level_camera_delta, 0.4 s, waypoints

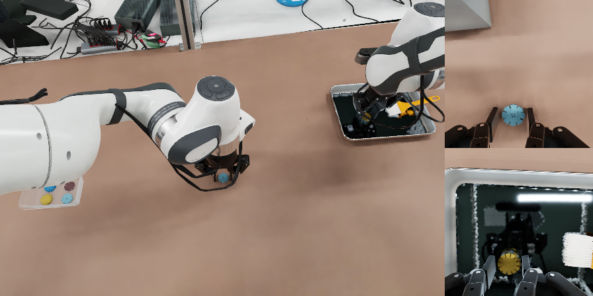R 396 776 582, -3 100 0, 99 3 13, 39. L -31 788 392, 0 100 0, 100 0 3, 40. Camera 799, -4 85 52, 100 4 0

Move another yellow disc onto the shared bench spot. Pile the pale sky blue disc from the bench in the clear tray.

R500499500500500500489 L500500500500500500484
